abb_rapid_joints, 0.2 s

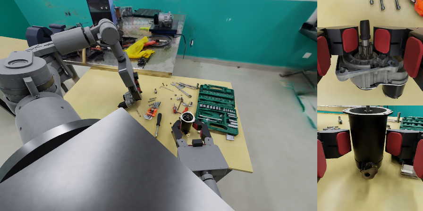R joints 111 -101 7 67 -56 -30 -98, 528 240 67, 64 73 -25, 75 -66 0, 39. L joints 12 16 -18 -97 -87 84 13, 489 608 44, 19 -8 -98, -60 -79 -6, 3. Torso joints 476. Base. Head 46 48. Camera 118 44 690, 47 48 -75, 71 -70 0
T_ROB_R: MoveAbsJ [111.0,-101.1,7.4,67.2,-56.4,-30.4,-97.8], vmax, fine, tool0;
T_ROB_R: g_MoveTo 38.8;
T_ROB_L: MoveAbsJ [12.0,15.5,-17.8,-96.6,-87.4,84.5,13.2], vmax, fine, tool0;
T_ROB_L: g_MoveTo 3.0;
Set_torso [475.7];
Set_base [0.0,0.0,0.0];
Set_head [45.7,48.3];

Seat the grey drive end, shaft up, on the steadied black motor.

T_ROB_R: g_MoveTo 28.7;
T_ROB_L: MoveAbsJ [12.5,15.2,-17.8,-97.0,-87.2,84.0,13.2], vmax, fine, tool0;
T_ROB_L: g_MoveTo 0.0;
